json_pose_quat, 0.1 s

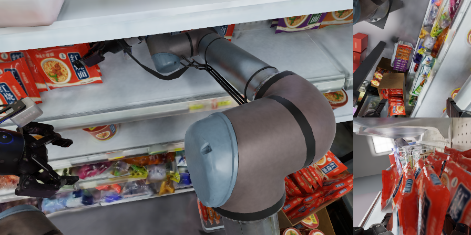R 562 365 93, -23 91 -34, 97 18 -17, 76. L 215 255 102, 22 -44 -87, 89 45 0, 87. Camera 73 1 511, 54 7 -84, 6 -100 -4
{"right": {"position": [0.562, 0.365, 0.093], "rotation": [0.481, -0.559, -0.599, -0.312], "gripper": 0.076}, "left": {"position": [0.215, 0.255, 0.102], "rotation": [0.218, 0.505, 0.824, -0.134], "gripper": 0.087}}

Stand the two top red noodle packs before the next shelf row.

{"right": {"position": [0.566, 0.347, 0.093]}, "left": {"gripper": 0.088}}
